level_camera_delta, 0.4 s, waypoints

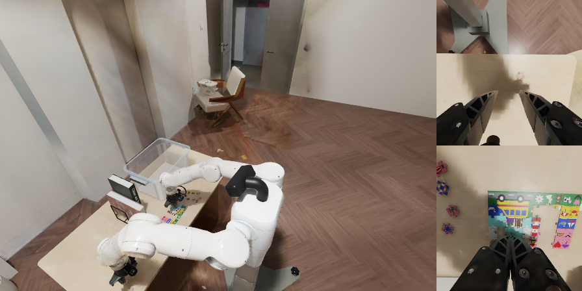R -288 1154 838, -1 100 1, -44 0 -90, 0. L -427 1097 404, 0 100 0, -45 0 -89, 39. Camera 1169, 0 61 79, 100 0 0

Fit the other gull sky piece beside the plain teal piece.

R495495503500500502500 L500500500500500500501
